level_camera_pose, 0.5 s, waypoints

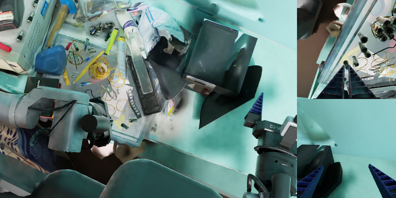R 331 891 187, 25 26 93, 96 1 -27, 103. L -108 1011 156, 14 98 13, -19 -10 98, 10. Camera 1084, 0 98 21, 100 0 0
R583723297525526593596501473103 L473753289514598513481490598010

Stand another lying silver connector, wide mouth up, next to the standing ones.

L473747289514598513481490598000
